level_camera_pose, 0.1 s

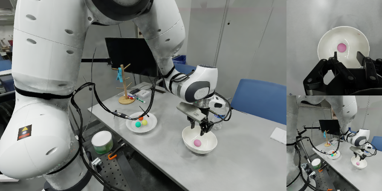R 255 498 481, 3 100 -1, -49 2 87, 57. Camera 625, -3 49 87, 100 6 0
R564624370503600499451502587057

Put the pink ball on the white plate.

R567627371500600500450500586057
